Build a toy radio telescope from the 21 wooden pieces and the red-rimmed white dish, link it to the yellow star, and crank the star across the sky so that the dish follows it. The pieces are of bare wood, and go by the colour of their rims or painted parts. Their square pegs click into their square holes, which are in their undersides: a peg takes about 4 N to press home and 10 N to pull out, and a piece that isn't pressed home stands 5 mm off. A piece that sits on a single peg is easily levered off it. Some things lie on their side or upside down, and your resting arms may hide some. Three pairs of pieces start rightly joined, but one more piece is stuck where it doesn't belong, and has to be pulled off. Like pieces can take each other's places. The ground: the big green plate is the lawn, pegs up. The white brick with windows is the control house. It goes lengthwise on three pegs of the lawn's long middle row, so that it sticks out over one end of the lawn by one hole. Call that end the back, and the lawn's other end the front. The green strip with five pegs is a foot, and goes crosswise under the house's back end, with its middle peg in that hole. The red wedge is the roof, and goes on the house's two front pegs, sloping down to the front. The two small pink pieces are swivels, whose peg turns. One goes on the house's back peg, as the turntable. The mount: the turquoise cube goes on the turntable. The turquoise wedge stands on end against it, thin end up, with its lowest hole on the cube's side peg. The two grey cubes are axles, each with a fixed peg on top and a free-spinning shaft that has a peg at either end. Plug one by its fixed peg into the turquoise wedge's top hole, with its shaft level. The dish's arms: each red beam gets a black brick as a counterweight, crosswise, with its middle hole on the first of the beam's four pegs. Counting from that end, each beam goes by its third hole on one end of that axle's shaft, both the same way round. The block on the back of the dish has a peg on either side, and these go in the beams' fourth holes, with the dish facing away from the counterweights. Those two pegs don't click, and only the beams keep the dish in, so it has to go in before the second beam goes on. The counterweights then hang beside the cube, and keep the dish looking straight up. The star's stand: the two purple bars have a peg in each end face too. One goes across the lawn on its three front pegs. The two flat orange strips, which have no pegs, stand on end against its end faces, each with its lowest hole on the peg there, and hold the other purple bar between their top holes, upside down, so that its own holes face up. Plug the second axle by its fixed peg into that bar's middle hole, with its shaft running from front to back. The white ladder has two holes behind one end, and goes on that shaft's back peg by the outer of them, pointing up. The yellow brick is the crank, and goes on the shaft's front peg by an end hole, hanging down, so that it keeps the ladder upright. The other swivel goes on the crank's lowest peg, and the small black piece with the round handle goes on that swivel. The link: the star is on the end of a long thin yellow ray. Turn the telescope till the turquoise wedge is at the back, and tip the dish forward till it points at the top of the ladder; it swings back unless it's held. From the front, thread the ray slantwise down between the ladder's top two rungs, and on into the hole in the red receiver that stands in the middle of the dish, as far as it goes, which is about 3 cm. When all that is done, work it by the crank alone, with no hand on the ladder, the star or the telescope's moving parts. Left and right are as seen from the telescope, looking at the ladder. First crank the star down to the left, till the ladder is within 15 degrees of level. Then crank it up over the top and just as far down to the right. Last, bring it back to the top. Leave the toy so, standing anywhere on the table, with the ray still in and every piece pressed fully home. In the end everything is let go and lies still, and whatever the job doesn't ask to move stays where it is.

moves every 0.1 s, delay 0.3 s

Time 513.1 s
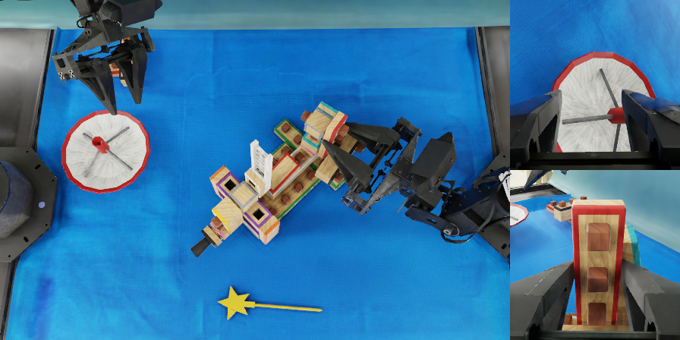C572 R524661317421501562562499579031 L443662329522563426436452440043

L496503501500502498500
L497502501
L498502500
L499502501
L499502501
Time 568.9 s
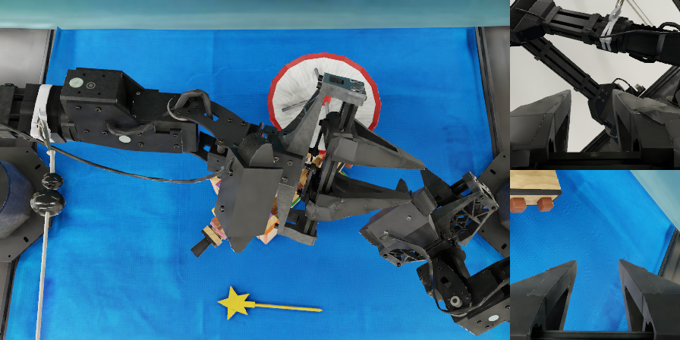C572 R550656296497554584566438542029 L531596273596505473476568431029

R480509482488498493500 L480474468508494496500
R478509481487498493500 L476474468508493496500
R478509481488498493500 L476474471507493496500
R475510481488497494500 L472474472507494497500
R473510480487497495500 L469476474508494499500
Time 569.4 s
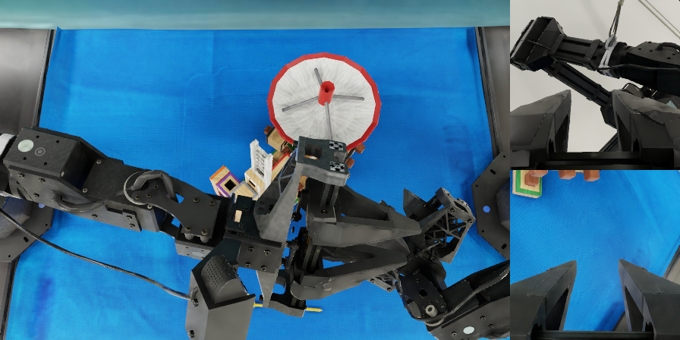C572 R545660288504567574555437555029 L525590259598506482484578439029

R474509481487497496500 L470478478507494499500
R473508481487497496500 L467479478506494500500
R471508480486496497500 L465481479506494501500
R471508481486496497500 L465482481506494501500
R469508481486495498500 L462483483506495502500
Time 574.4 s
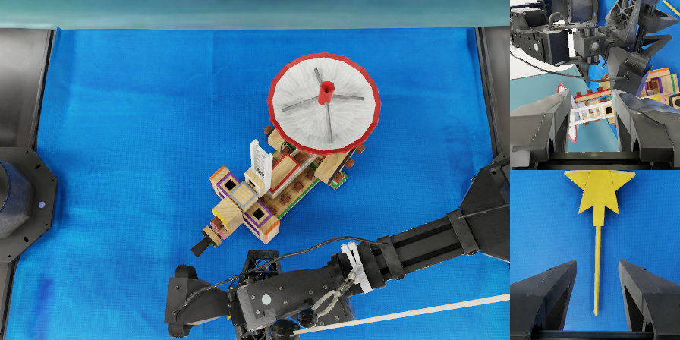C572 R496683254500600501509499600029 L453625235591539514462592489029

R499515501
R500521501
R503525502
R504527503501501497500
R505523502501500497500
R505522502501500497500
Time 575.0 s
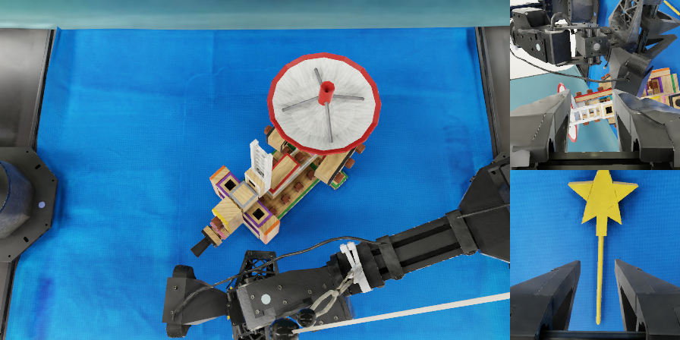C572 R494686253497600500509500600024 L453625235591539514462592489029

R506521502501500497500
R506520502501500496500
R506520502501500496500
R506520502501500497500
R505520502
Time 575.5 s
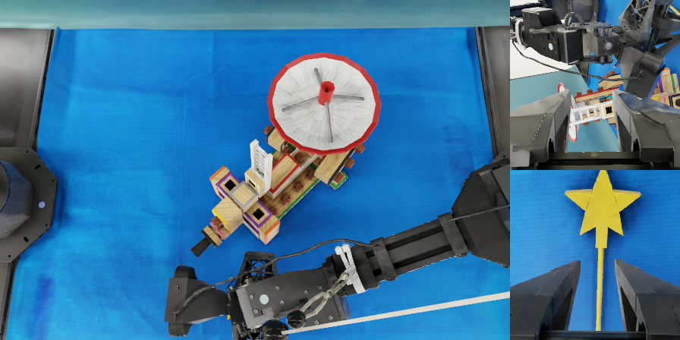C572 R494690253497600500509500600024 L453625235591539514462592489029

R506520502501500497500
R507518503501500496500
R507516503501500496500
R506514502501501497500
R506514502501501497500
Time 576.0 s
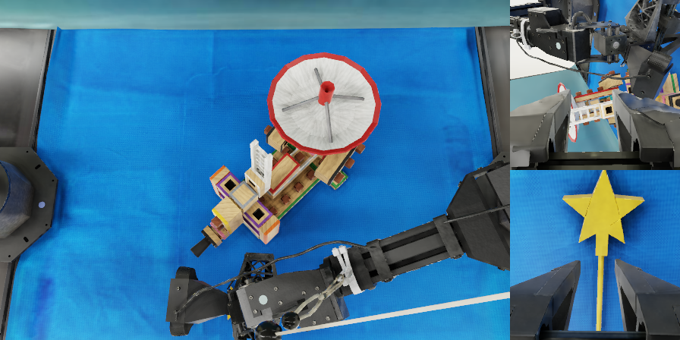C572 R493692253497600500508500600024 L453625235591539514462592489029

R507514502501500497500
R505510501
R503506500
R501502500
R501502500
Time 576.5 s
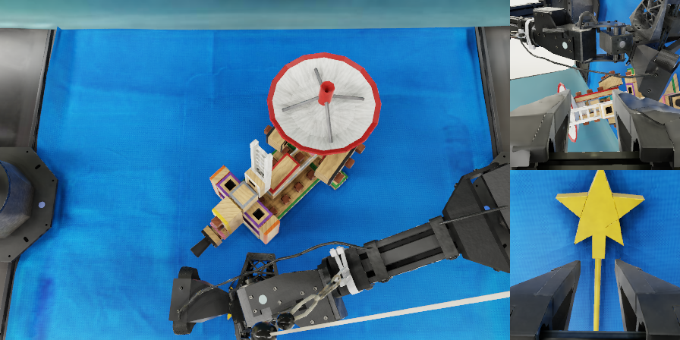C572 R495695254499600501508499600024 L453625235591539514462592489029

hold
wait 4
R500501500
R501501499500500500477
R500501500500500500477
R500500500500500500489
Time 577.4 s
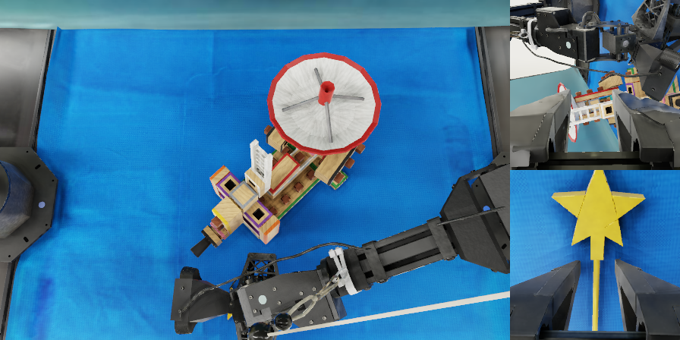C572 R495696254500600501508499600018 L453625235591539514462592489029

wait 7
R500495500
R500490500
R499478499
R497467498
R495456495498498506498
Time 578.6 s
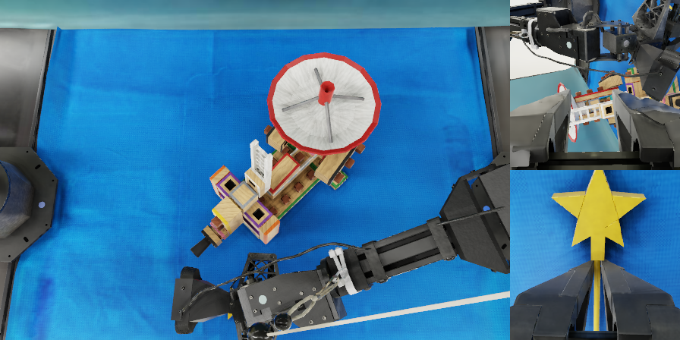C572 R496696254501600501508499600004 L453625235591539514462592489029

R493451492497497510498
R495448489497495512498
R498450486498493513498
R502450483498491514498
R503450483498491514498
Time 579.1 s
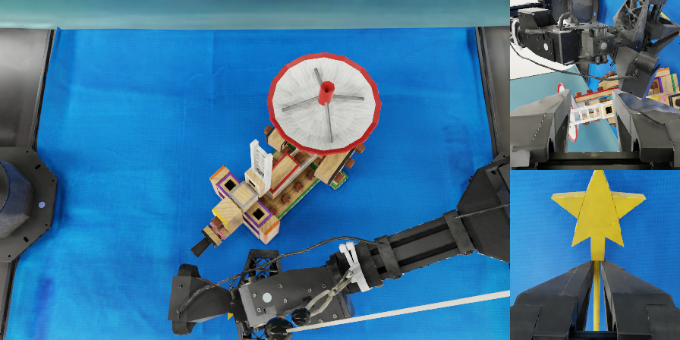C572 R495682253495600500507500600004 L453625235591539514462592489029

R503459487498492512498
R504459488498493512498 L510504499
R506457488498492513498 L522508500
R506460488498493512498 L525508502
R506463489498493511498 L531509506
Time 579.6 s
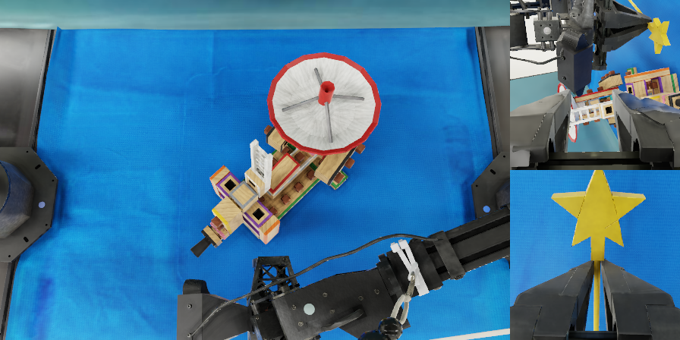C572 R497666248479598497496503600004 L454626234591539514462592490029

R506466490498493511498 L534511505499500499500
R506467491498494511498 L535512506
R504475492499495508498 L524508506
R504481493499496506498 L519507505
R503484495499496505498 L517507504
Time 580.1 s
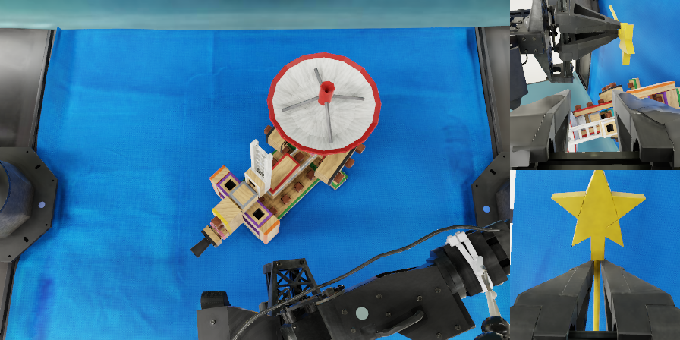C572 R499654245467594493488504599004 L466631235591539514462592490029

R503484495499497505498 L518507506
R503485495499497505498 L517506507
R502486494499497504498 L513504505
R501490495499498503498 L510502504
R501491496500498503498 L509502503
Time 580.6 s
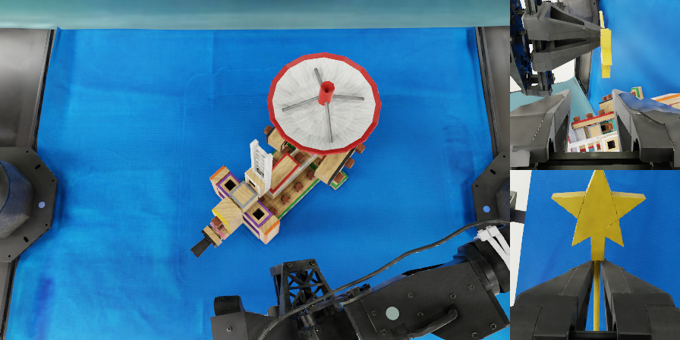C572 R500650244463593491485504599004 L474635237591539513462592490029

R500492496500498503498 L509501503
R501492496499498503498 L510500503
R500493496 L510499503
R500495497 L508498502
R501497498 L506495502
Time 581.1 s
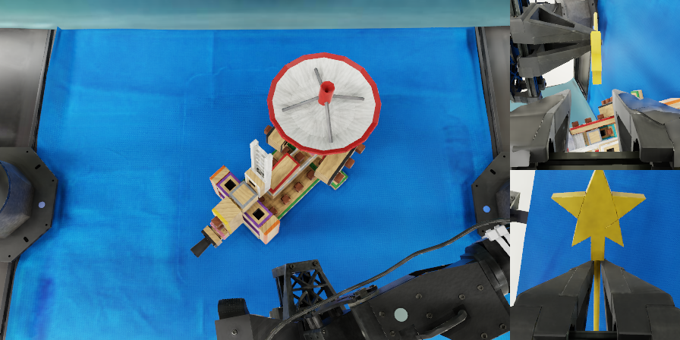C572 R500648243461592490484503599004 L477637238591539513462592491029

L504494501
L504494501
L503494500
L503493501
L502495501
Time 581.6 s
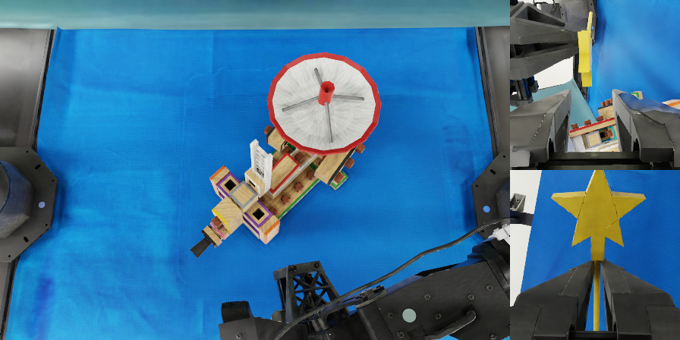C572 R500647243460591490483504598004 L479638238591539513462592491029

L501497501
L500498500
hold
hold
hold
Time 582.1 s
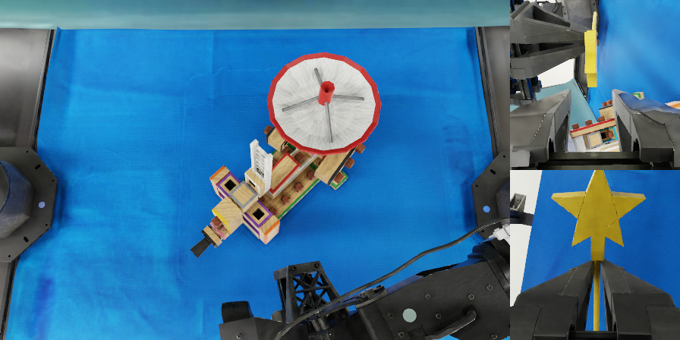C572 R500647243460591490483504598004 L479637238591539514462592490029

L505501500
L510503501
L514505501500500501500
L516508501
L515508501501500502500
L514508501
L509507500
L507506500
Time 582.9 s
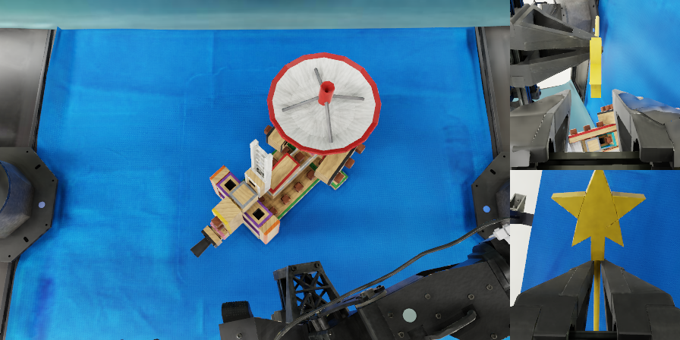C572 R500647243460591490483504598004 L485638239591540514461591487029

L507506499
L507505500
L507505500
L506505500
L507505500
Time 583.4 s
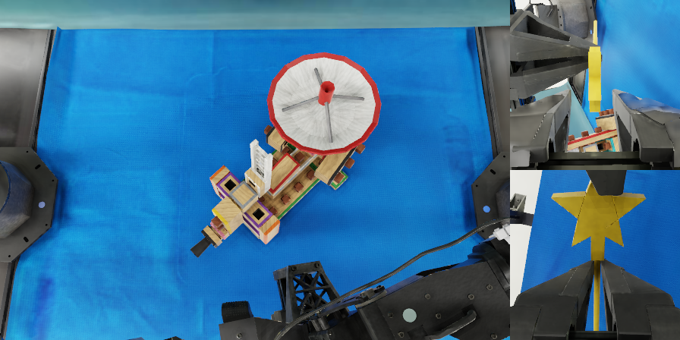C572 R500647243460591490483504598004 L488640239590541514461591488029

L507505500
L505504501
L502503500
L501502499
L500502499
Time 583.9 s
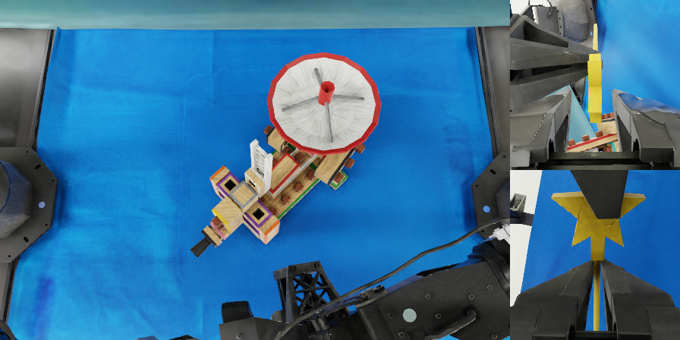C572 R500647243460591490483504598004 L491641240590541514461591488029

L500502499
L500502499
L500502499
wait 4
L500500500500500500471
L499501500500500501471
L499501500500500501485
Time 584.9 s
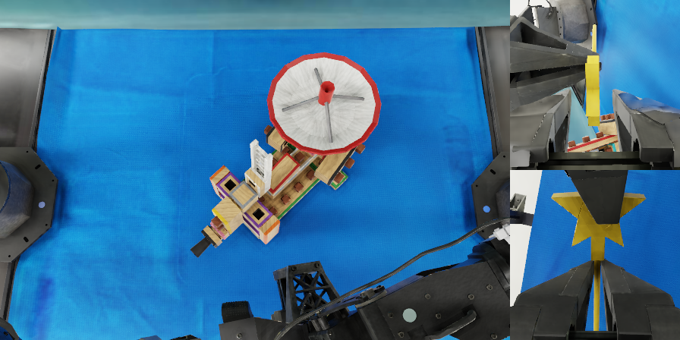C572 R500647243460591490483504598004 L491641239590541514461591489029

L499501500500501500492
L499501500500501500493
L499500500500500500493
hold
hold
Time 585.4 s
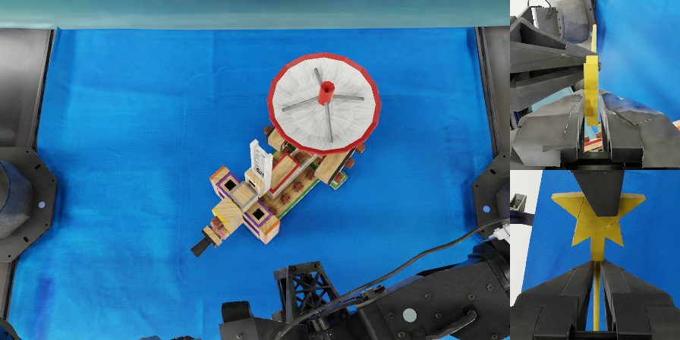C572 R501647243460591489483504598003 L491641239590541514460591489008

R499500501501500500514
R499500501501500500513
R500501500500500499509
hold
hold
hold
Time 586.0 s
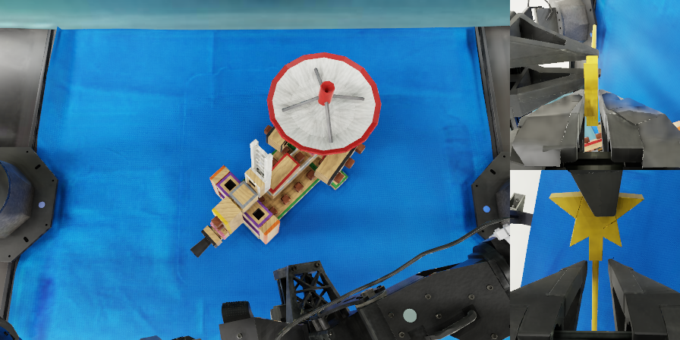C572 R501647243461591490483503598015 L491641239590541514460591489008

R500497500
R501495500
R503492501
R504489501
R506482502
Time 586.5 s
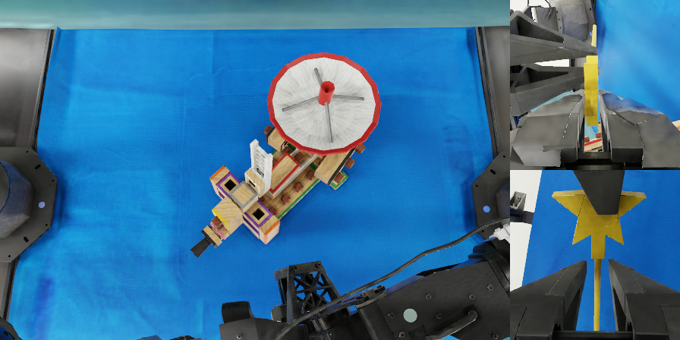C572 R501647243461592490483504598015 L491642240590541514460591489008

R507479503
R509474503
R510473503
R505470490494499504500
R500469477489497506500
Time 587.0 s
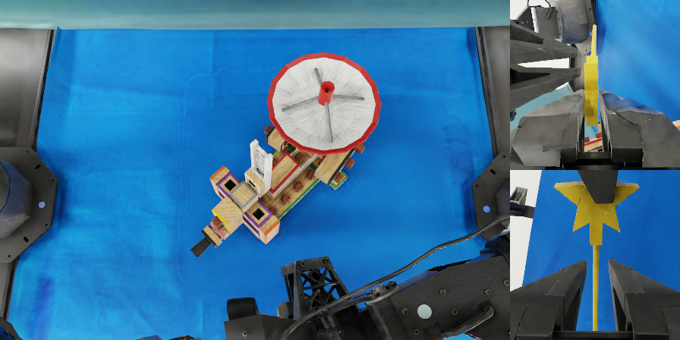C572 R503641244462592490483503598015 L491642240590541514460591489008

R498475476489497506500
R498475471487495507500
R498474467484494509500
R499478473488495508500
R501485474488495508537 L497488510501495499492
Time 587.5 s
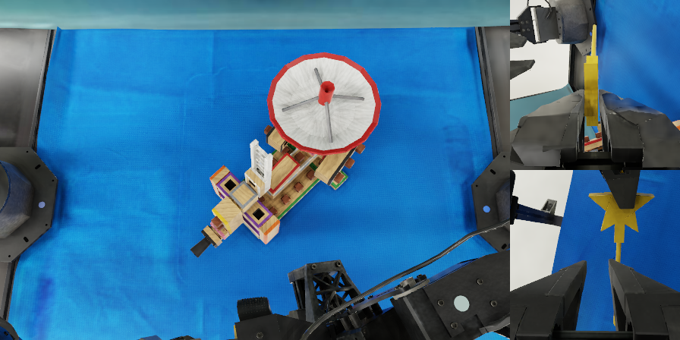C572 R503630236456586476479516596015 L491642239590541514460591489008

R502492472486494509537 L493477519501489497492
R502496477488495507524 L493475517501490497492
R503500481489497507506 L491470517501489497492
R504501483488498508500 L488467520501487497492
R504500483488498509500 L487466521500486496492
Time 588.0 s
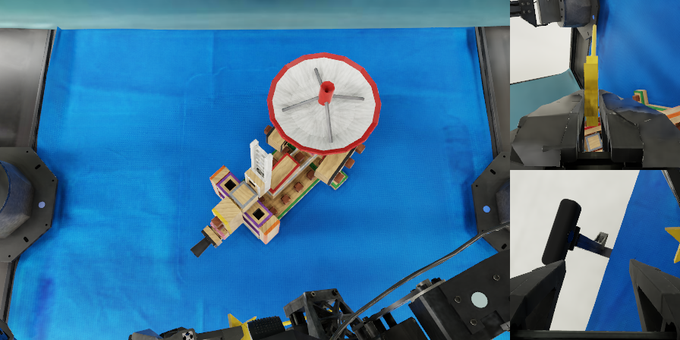C572 R502624226447574458469530590051 L489637245589539525463592487008

R503501487488500509500 L484467522500486497492
R502502490488502509500 L481468523500486498492
R501501493489503509500 L481470521500487499492
R501502498490505509500 L479471522500486500492
R502505503490507509500 L476473523500486501492
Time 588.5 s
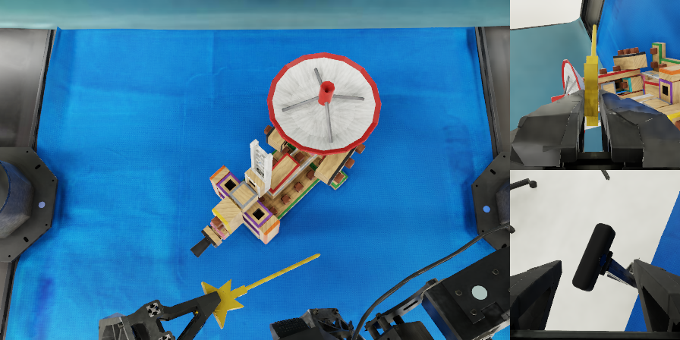C572 R501624222438558447464539585051 L482627255583536543469593481008

R501505506492508508500 L478476519499488501492
R501507514493511509500 L478478520499488501492
R501510522493514510500 L477480523500487502492
R502514531495518510500 L490488522500491502492
R503517537497519508500 L504497518500496501492
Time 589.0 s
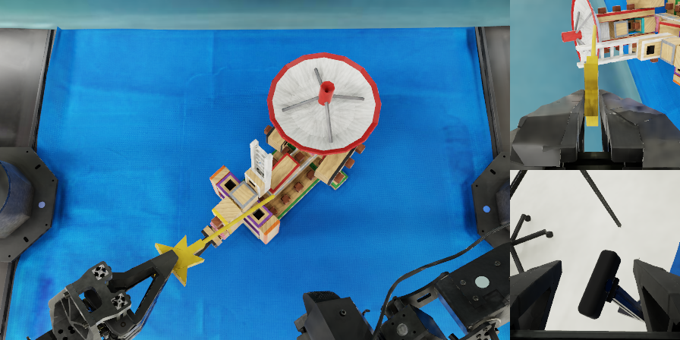C572 R500624224425541448467545583051 L473618265572538559472593475008

R504514525499513505500 L509500511
R505515526500513503500 L507500507
R507518530502514503500 L503499503
R507517528502513502500 L502499502
R509518530503513502500 L502499502
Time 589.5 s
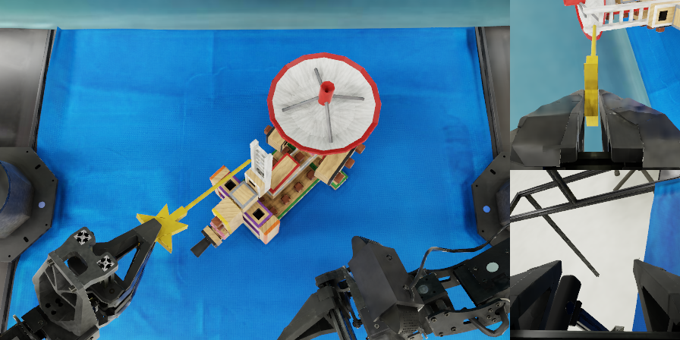C572 R501627237410528466481546587051 L471616271566539564473592472008

R511521532504514501500 L502499502
R511521532505513501500 L501499502
R512521532506513500500
R514523534507513499500
R514521532506513499500
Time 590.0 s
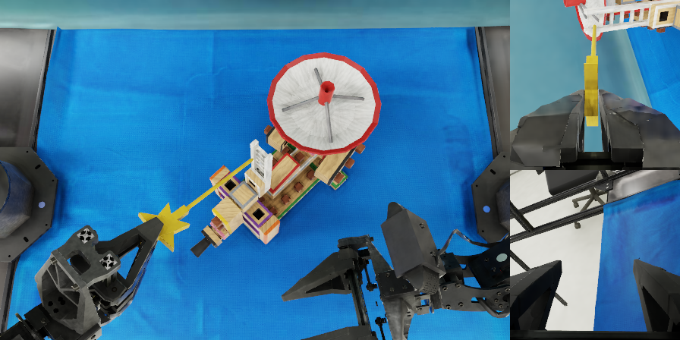C572 R504632252404524488499543590051 L471616271566539564472592473008

R516523532507513498500
R517524532508513498500
R517524530508511498500
R518525530508511497500
R519526531509512497500
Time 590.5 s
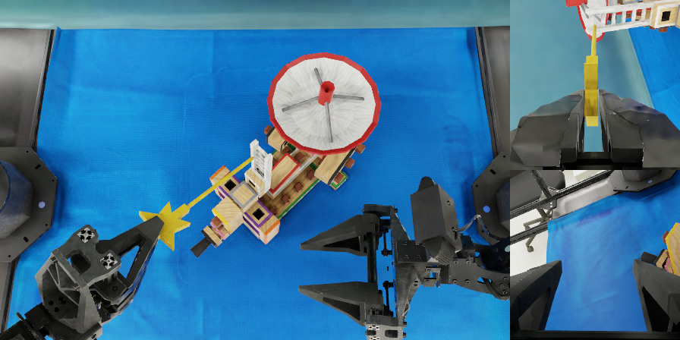C572 R510638268403523513520535591051 L471616271566539564472592473008

R517524527508511497500
R518526527509510497500
R520530527510511496500
R518528524509510496500
R520527525509509497500
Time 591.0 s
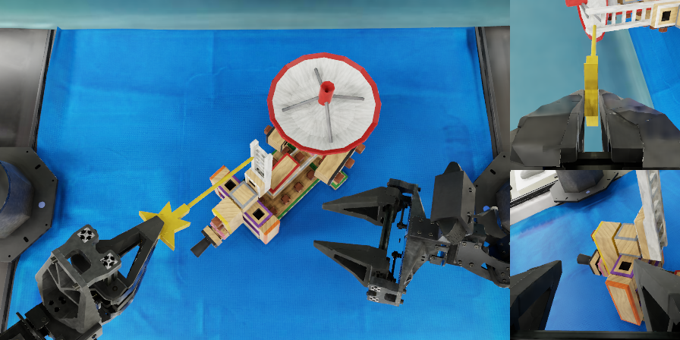C572 R517644280407522530535527589051 L471616271566539564472592473008

R522527527510510497500
R522526526511509497500
R524524527513509498500
R526523527514508500500
R526521525514507500500
